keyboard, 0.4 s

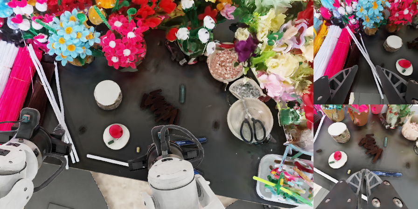R 6 1019 175, -11 86 50, 98 0 20, 4. L -234 975 208, 10 84 54, 98 0 -18, 45. Camera 1059, 0 97 26, 100 0 0

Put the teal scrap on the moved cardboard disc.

R> a60 f3 w10 q23 x4
